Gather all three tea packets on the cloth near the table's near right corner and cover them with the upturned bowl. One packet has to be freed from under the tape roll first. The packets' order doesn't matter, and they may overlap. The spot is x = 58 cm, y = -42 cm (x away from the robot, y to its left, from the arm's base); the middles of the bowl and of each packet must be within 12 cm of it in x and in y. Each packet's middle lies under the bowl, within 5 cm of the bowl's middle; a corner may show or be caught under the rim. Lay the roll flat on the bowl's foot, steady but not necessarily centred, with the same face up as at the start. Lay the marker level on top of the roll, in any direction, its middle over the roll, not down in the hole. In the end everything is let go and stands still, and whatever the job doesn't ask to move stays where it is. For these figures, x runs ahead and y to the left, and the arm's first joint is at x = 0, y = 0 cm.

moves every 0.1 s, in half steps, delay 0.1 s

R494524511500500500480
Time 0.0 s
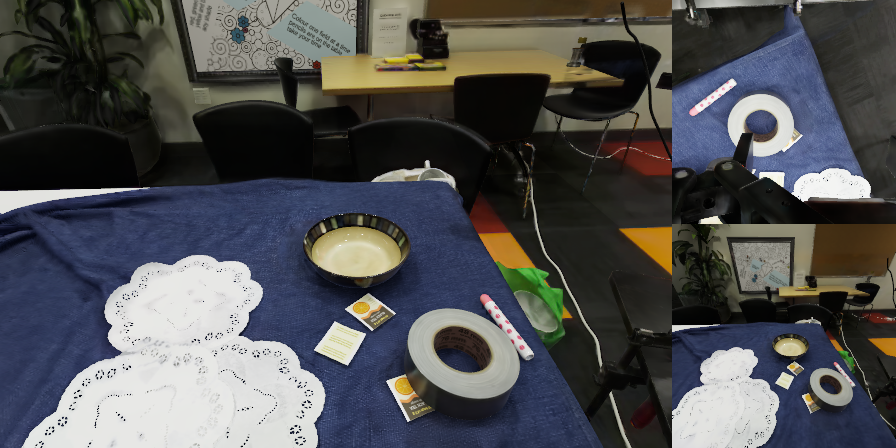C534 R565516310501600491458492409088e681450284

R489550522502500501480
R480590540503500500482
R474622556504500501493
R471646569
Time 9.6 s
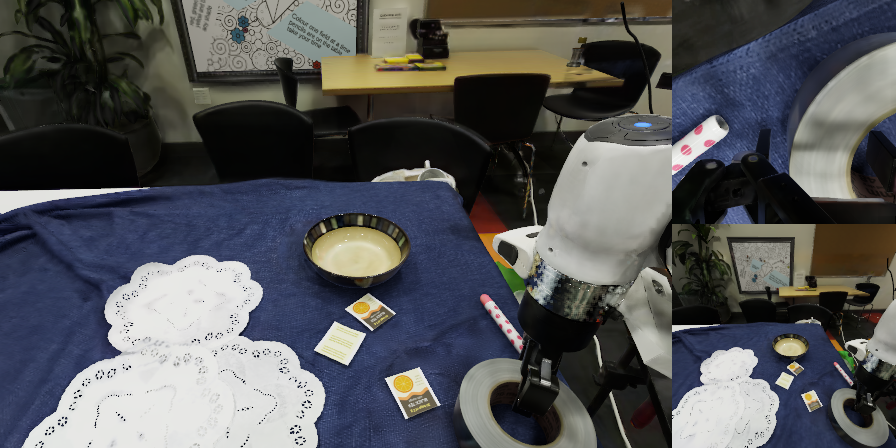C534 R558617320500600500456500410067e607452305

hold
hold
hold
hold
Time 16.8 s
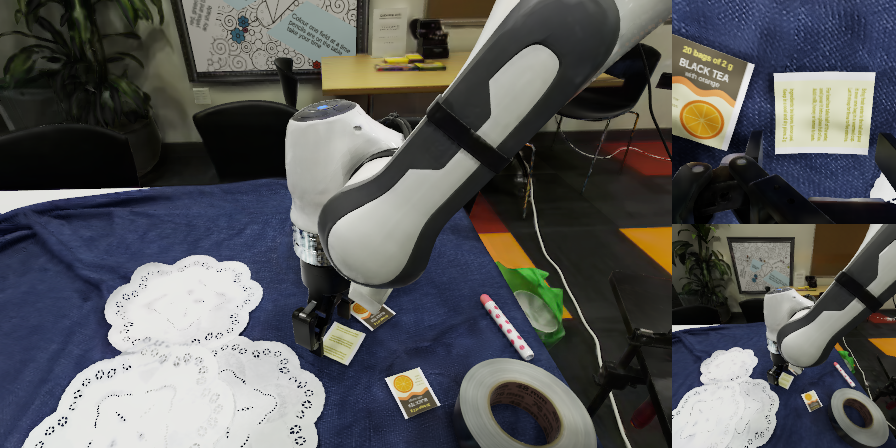C534 R495619345500600500449500414077e580479313

R503496500
R504498498
R504498498
R504498498
R504498498
R504498498
R504498498
R504504498
R506510499
R506510499
R507516498
R506520499
R506524499
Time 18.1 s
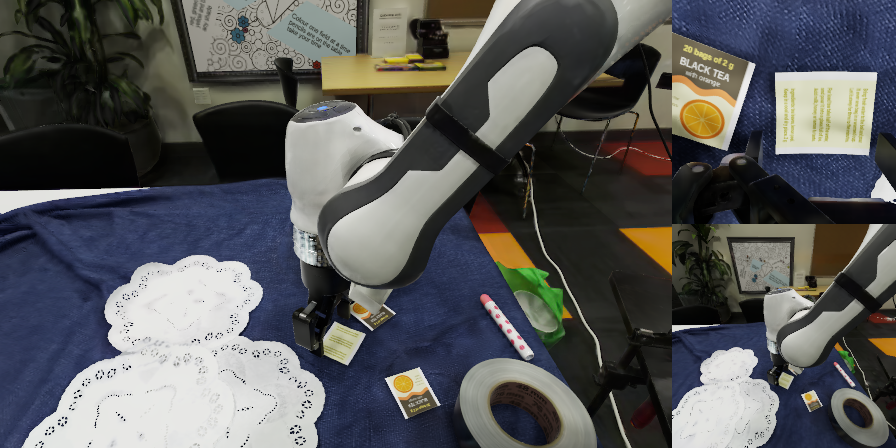C534 R495620345501600500450500414077e580479313

R504526501
R502520501
R499516502
R499510502
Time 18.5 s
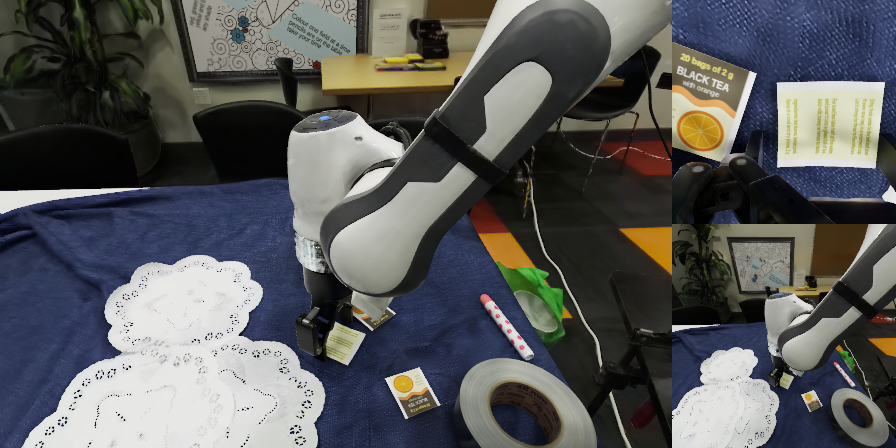C534 R496622345501600500450501414077e579480313

R497506500
R496506502
R497506500
R499506502
R500506500
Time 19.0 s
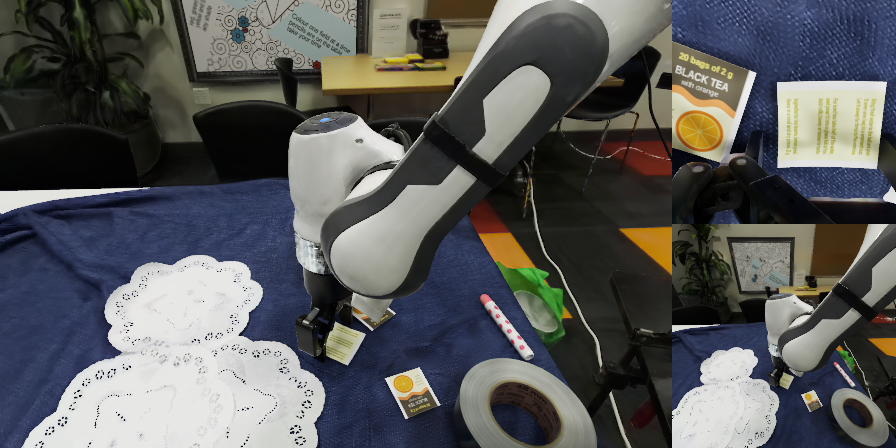C534 R496623345501600500450501414077e579481313

R500506500
R501506498
R501506498
R501506498
R501506498
R501506498
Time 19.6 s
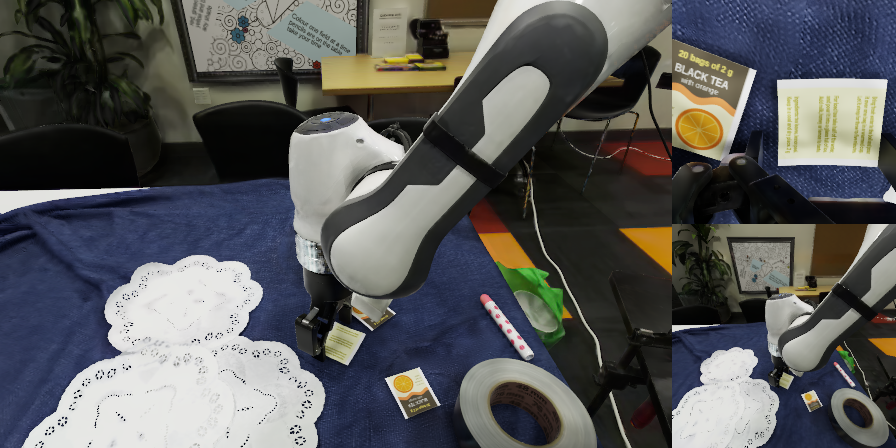C534 R496623346500600500450500414077e579481313

R501504498
R501494498
R501484498
R501484498
R501484498
R501486498500500500479
R501488498500500500479
R504476498500500500481
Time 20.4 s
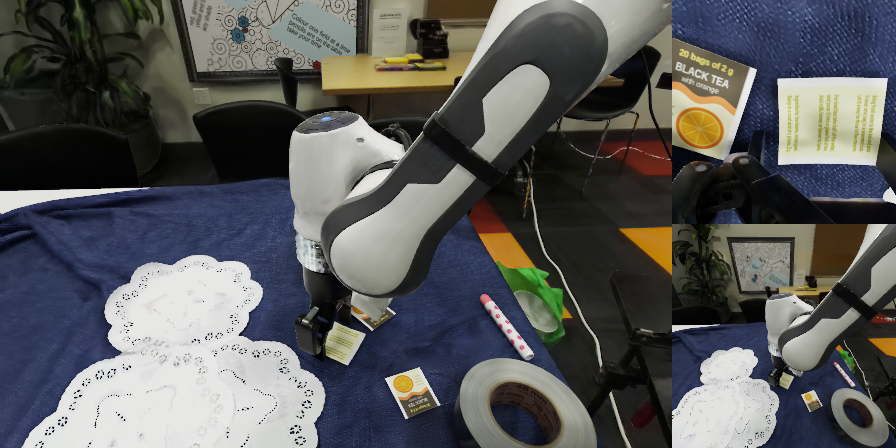C534 R496622346500600500450500414069e579480313

R505472494500500497492
R508472491500500497481
R508464491500500497481
R508462491500500497463
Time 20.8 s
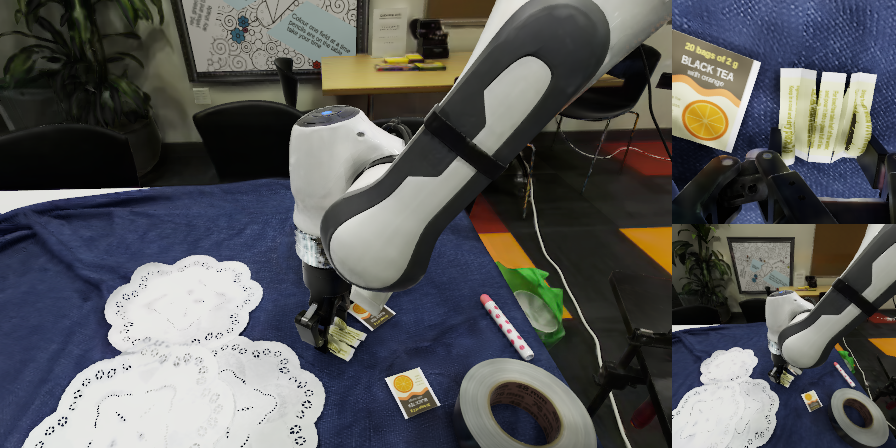C534 R495621347499600500449500414048e580480313

R510462490500500497474
R510464490498500496466
R510464490498500496477
R510468490499500494487
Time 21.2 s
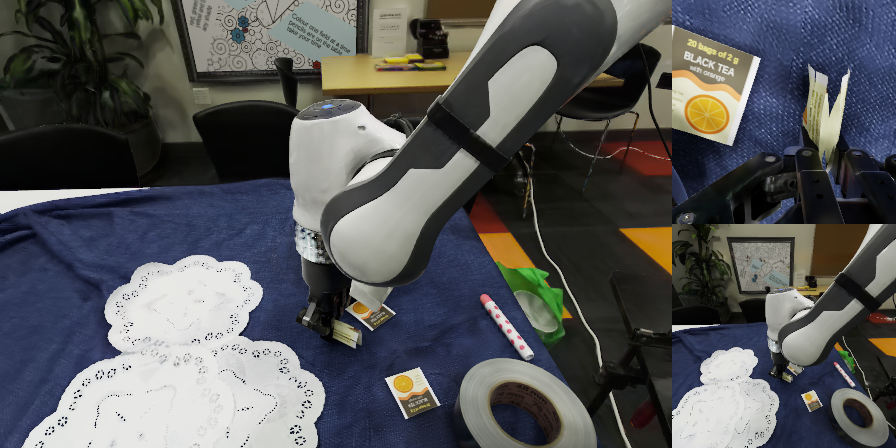C534 R495619347499600501449500414012e580479313

R510470490499500494491
R510472490498500496491
R510474490500500497491
R509474492
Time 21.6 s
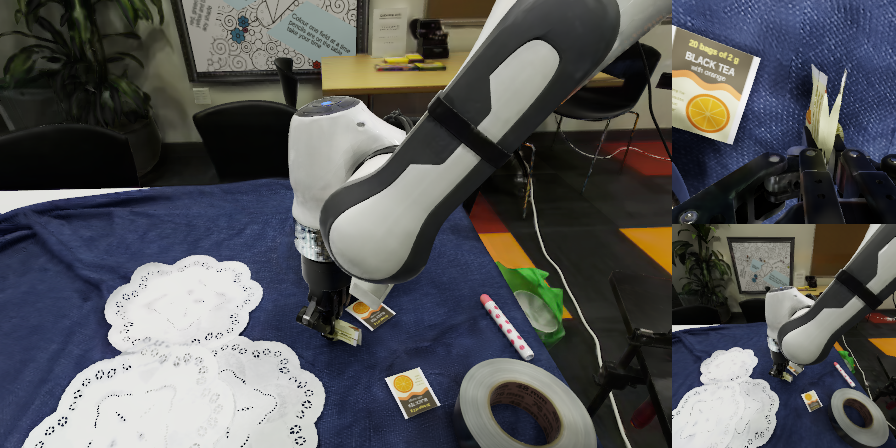C534 R495618346499600500449500414010e581478313

R509476492
R508482494
R505490497
R504498501
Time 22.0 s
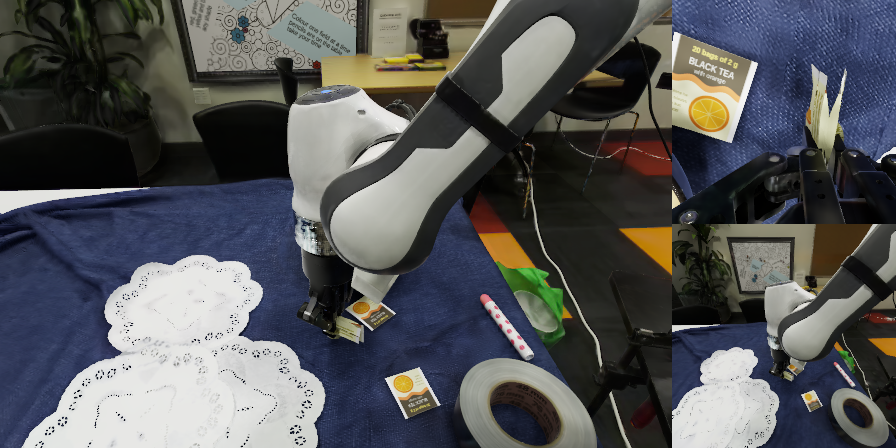C534 R496615345500600500450500414010e582476312

R502504504
R501506506
R498506506
R496504507
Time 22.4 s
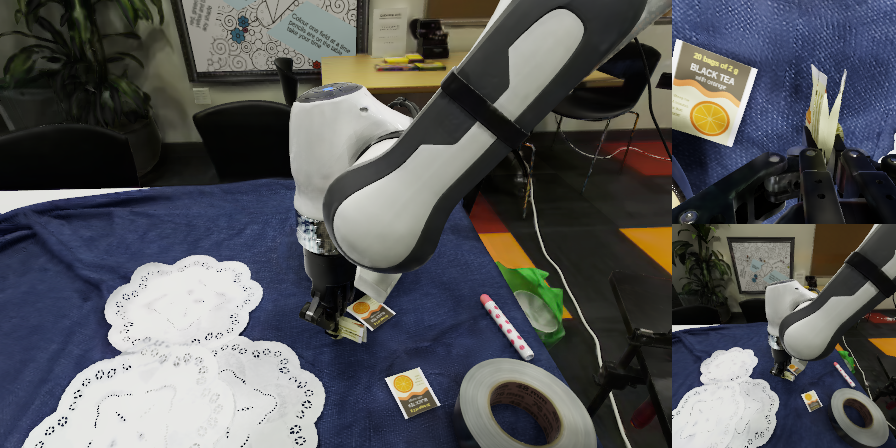C534 R497615345500600499450500414010e582475312

R495504506
R495504503
R495504503
R495504503
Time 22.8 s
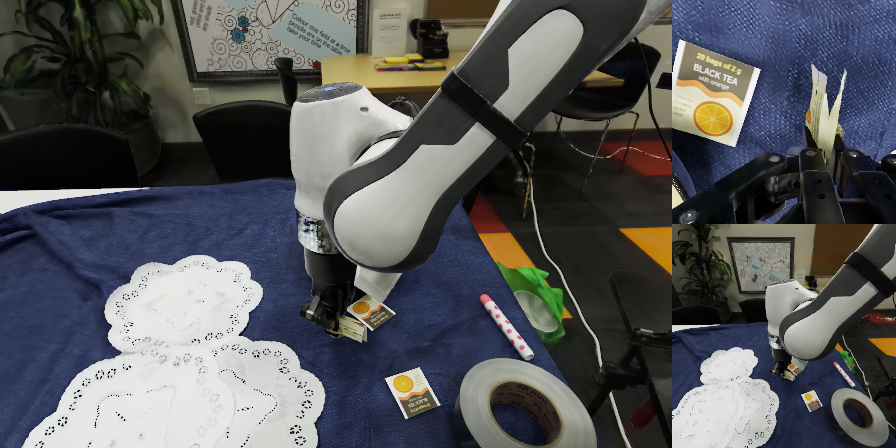C534 R497615345500600500449500414010e583475312

R495504503
R495478503
R495452503
R503414518500498500491
R515380528498496499491
R542388569500486497491
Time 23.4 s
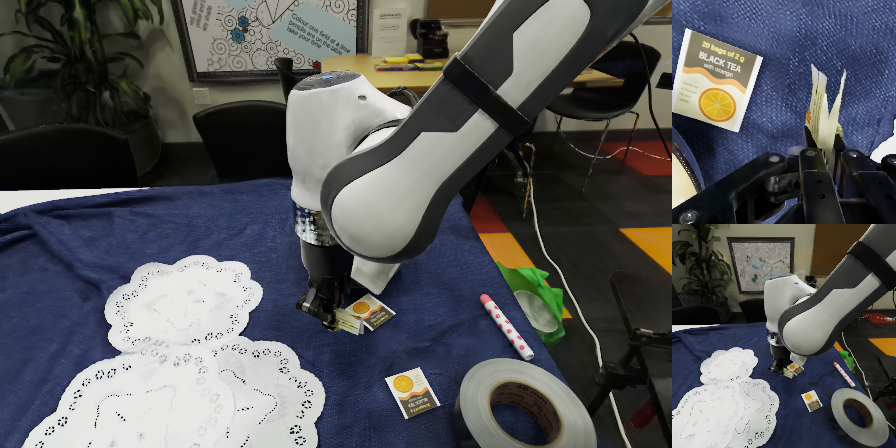C534 R495610347500600501449501414010e584473312

R565412600497474497491
R586450628497466497491
R597480640497464497491
R597494640497464497491
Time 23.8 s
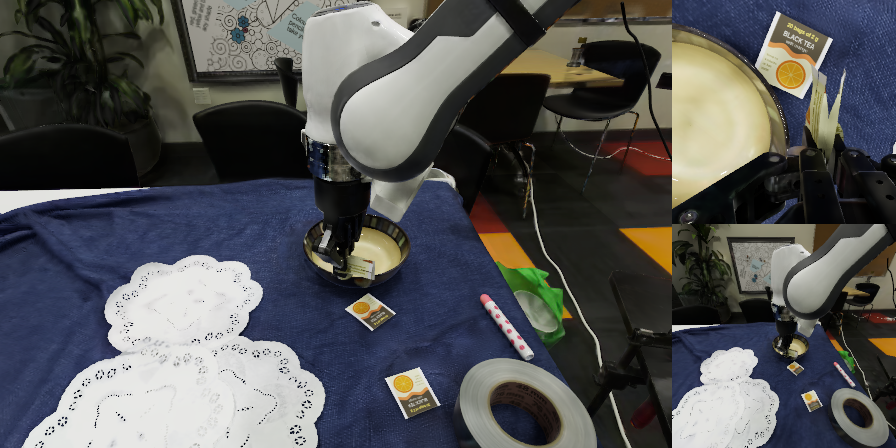C534 R502598363500600502458502409010e591467316

R591496632496462499491
R583492629496462499491
R579492628494462501491
R573492628494462501491
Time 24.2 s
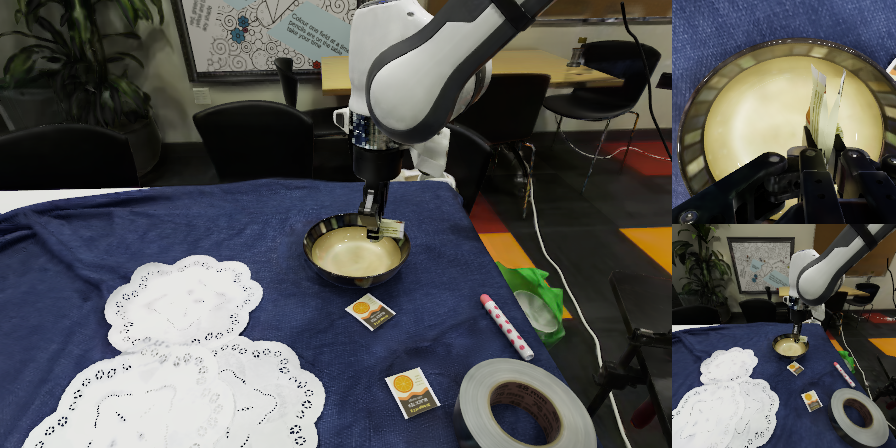C534 R516598386501600502473503404010e595467325

R568492631494462501491
R562496635494462501491
R558502637496462502491
R554512636496462502491
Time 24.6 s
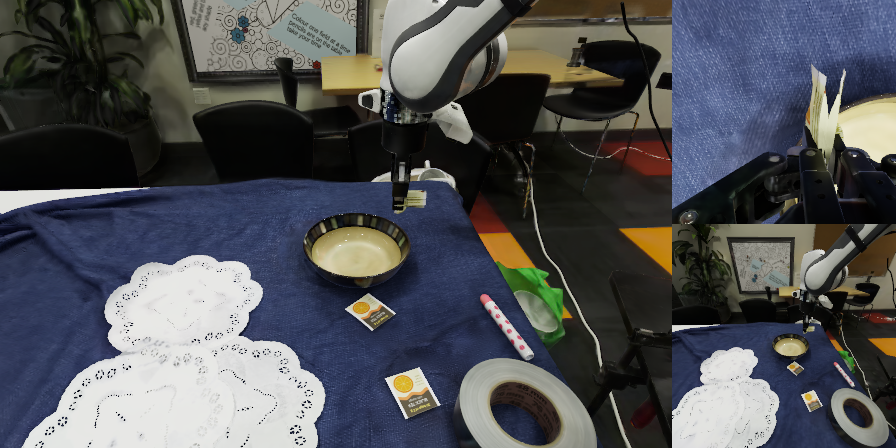C534 R529596407501600502489502401010e600469333

R552520634496460502491
R539546610494470501491
R527568590493478502491
R510590563495486503491
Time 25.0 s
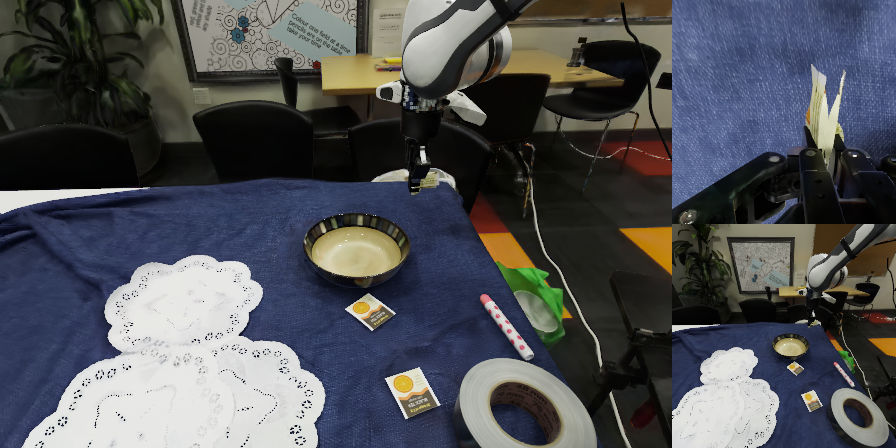C534 R540599426502600502503502400010e602475342

R499604546495490503491
R489592532496492505491
R485576527498494506491
R482556522499494507491
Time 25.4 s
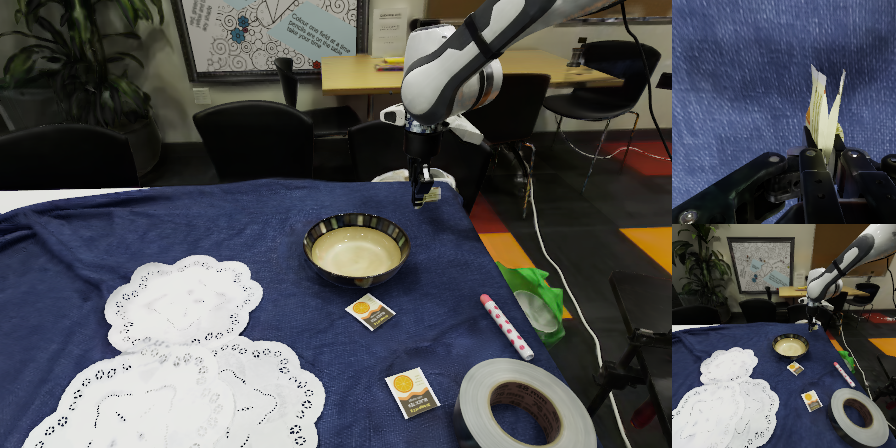C534 R544613432504600501506500400010e601484349

R482540516499494507491
R481522513499494507491
R483510512499496507491
R484504510499496507540
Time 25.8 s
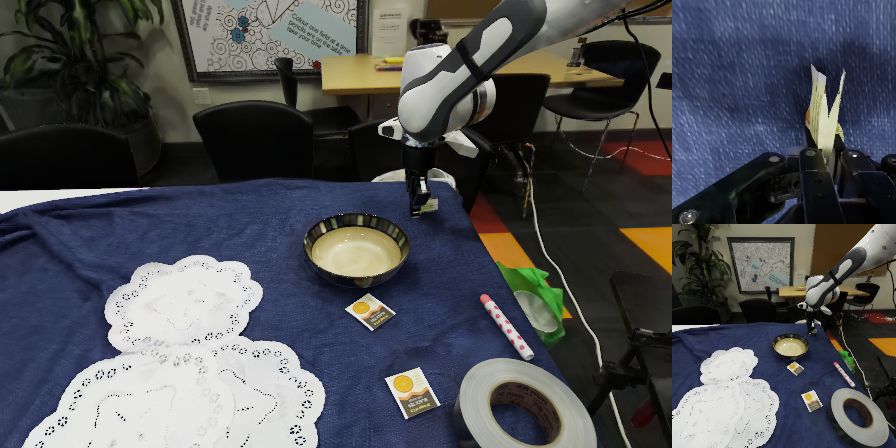C534 R543619433504600501507500400010e599489351

R485500508499496507540
R486502507499496507540
R486502507499496507540
R491502505499496507540
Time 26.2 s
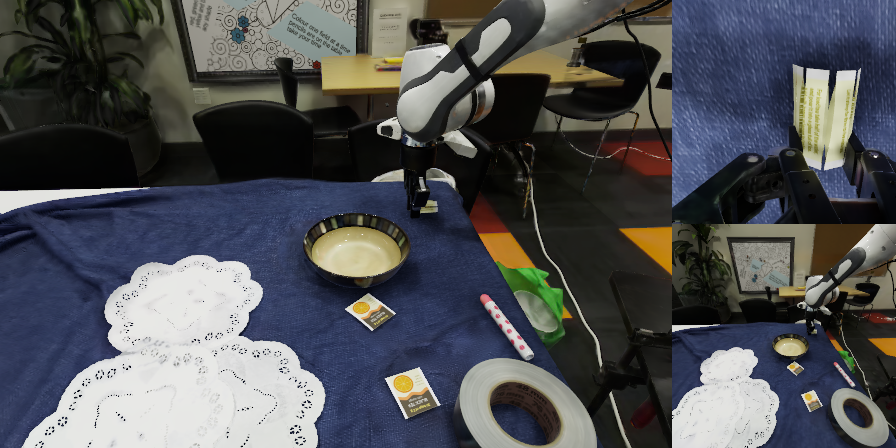C534 R542619433503600501507501400035e599490351

R493502505499498504540
R497502503497498503532
R497502500499500502523
R497500497499500502513
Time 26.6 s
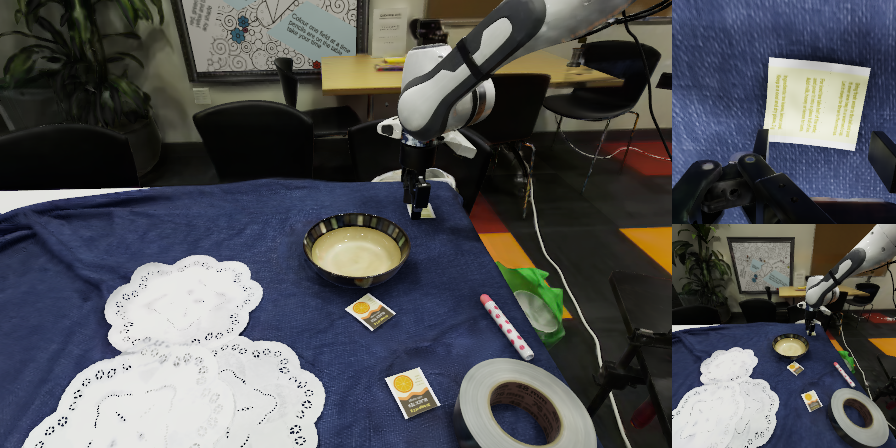C534 R542619434501600501509501400074e600490353

R498500496
R498500496
hold
hold
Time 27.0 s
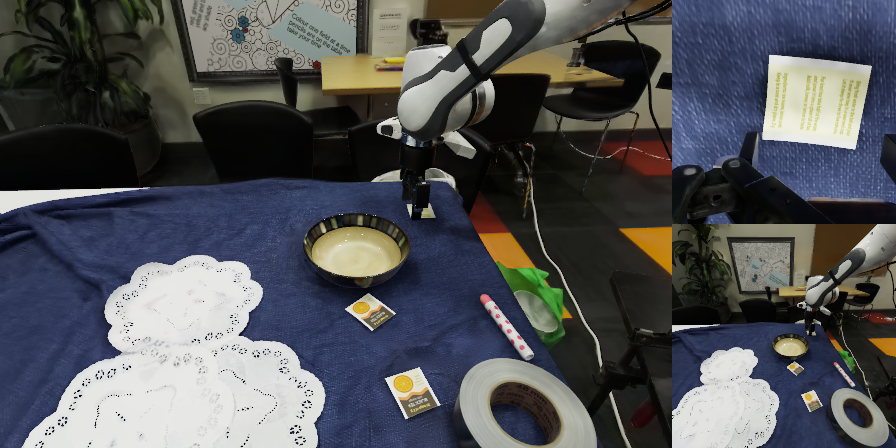C534 R541619434500600500509500400083e600490353

hold
hold
hold
hold
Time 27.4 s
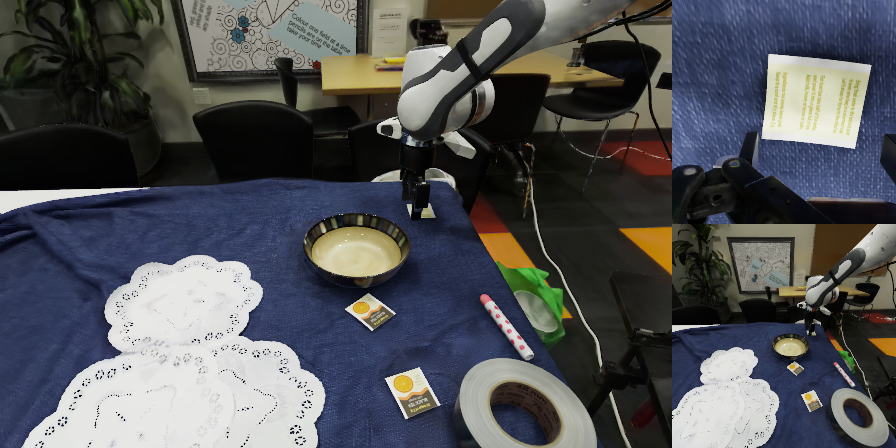C534 R541619434500600500509500400083e600490353

hold
hold
hold
hold
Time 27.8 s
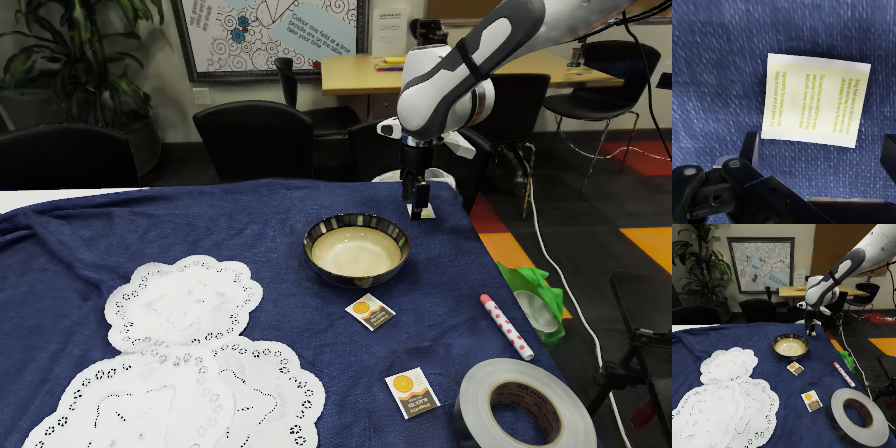C534 R541619434500600500509500400083e600490353

hold
hold
hold
hold
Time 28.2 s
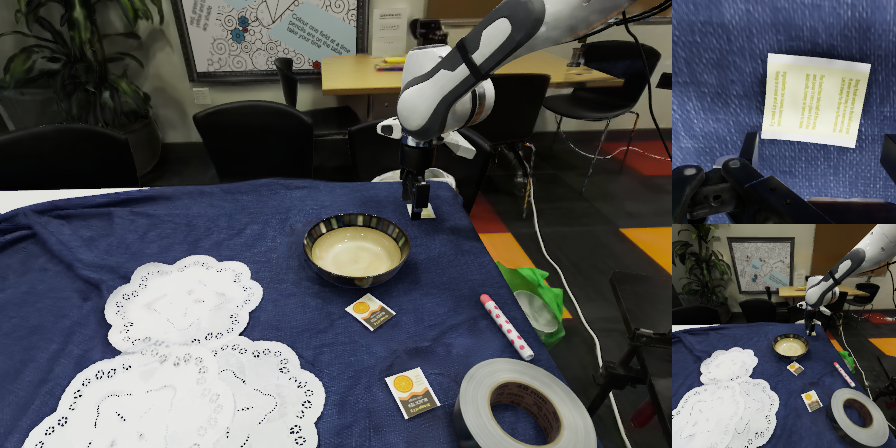C534 R541619434500600500509500400083e600490353

hold
hold
hold
hold
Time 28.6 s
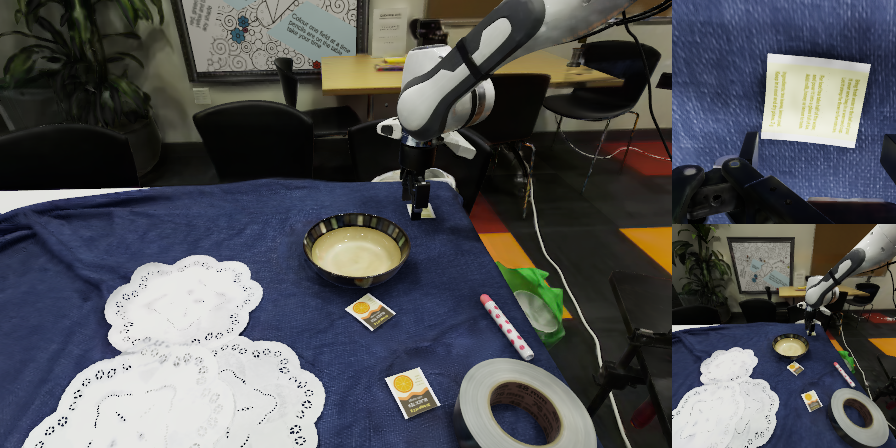C534 R541619434500600500509500400083e600490353

hold
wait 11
R500470500
R500444500
R499400489500500500506
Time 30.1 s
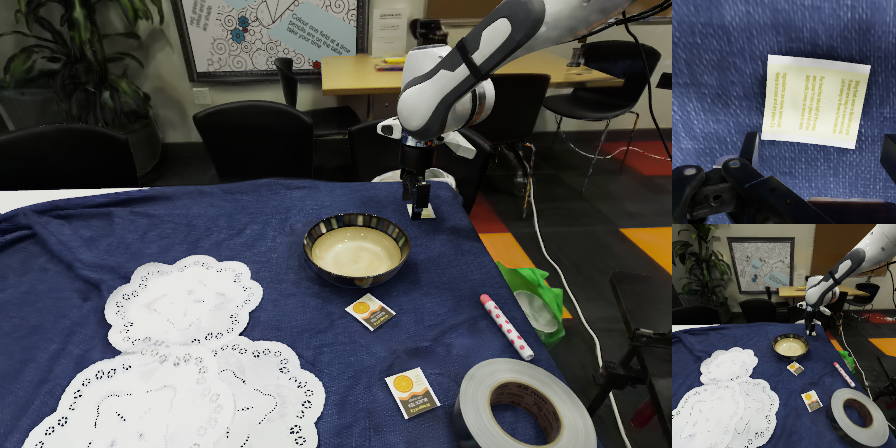C534 R541619434500600501509501400083e600489352

R500364474498500499506
R495378421497498497500
R491406373497494497500
R489450332498494496500
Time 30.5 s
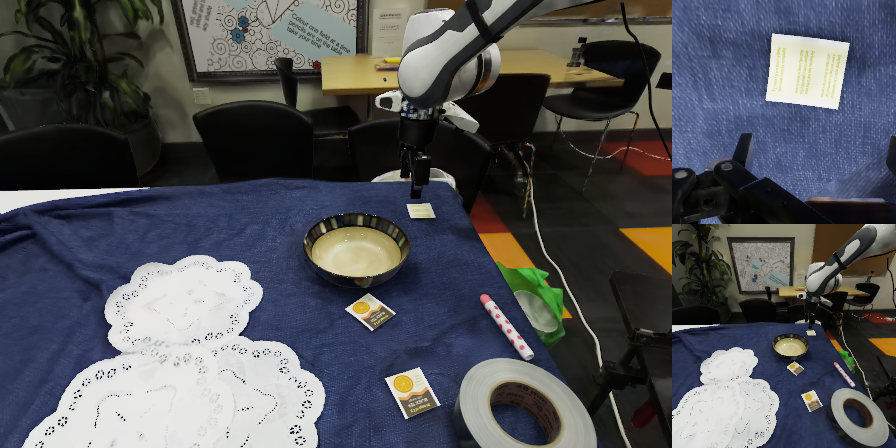C534 R539603432499600501510502401089e602481348

R488482311498494496500
R488496308500494497500
R489498312501492498500
R489494319503492500500
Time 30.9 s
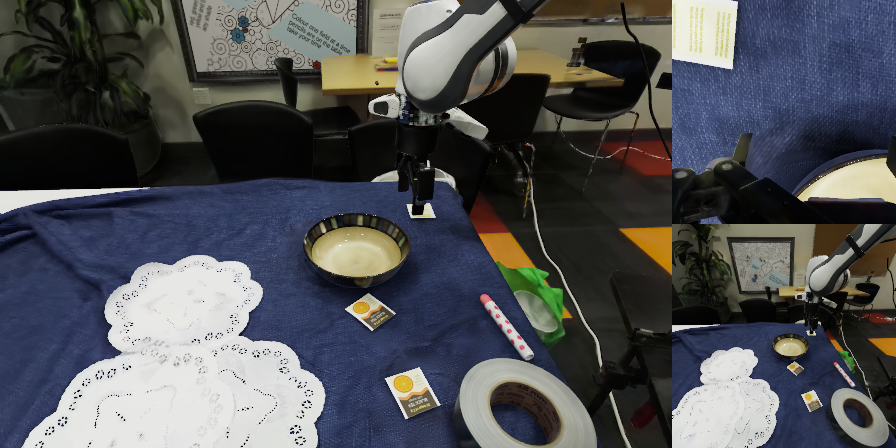C534 R534601406500600499515499401089e602469336

R489490325504492498500
R488486326504492498500
R487486328506492499500
R483486330506492499500
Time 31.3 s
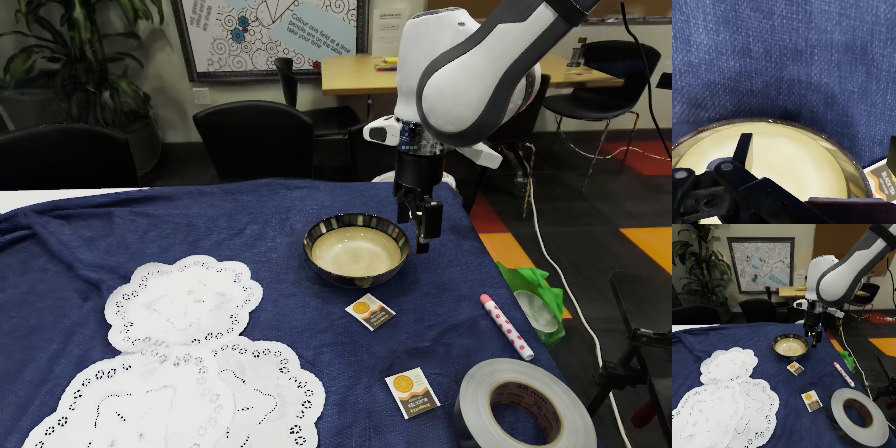C534 R530602379500600498520498402089e603461326

R483488333506492499500
R482488334506492499500
R479490334504490501500
R478496342504492501500
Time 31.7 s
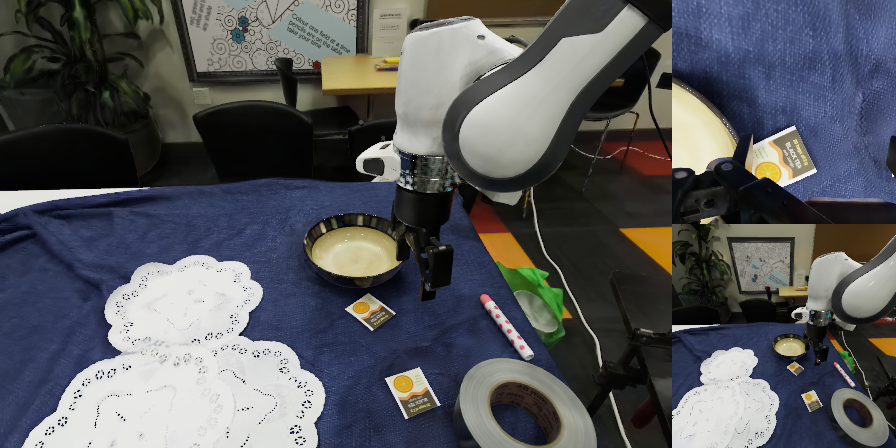C534 R527602352501600498524498403089e604457316

R479502347504492501500
R481512375506496502500
R482520399506498502500
R488514443
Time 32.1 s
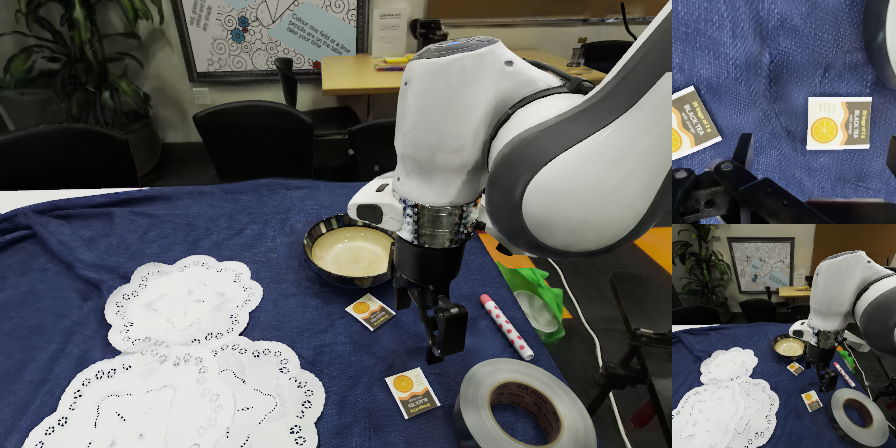C534 R524604329501600498528498404089e603455309

R489508475
R490504497
R488502505
R489502504
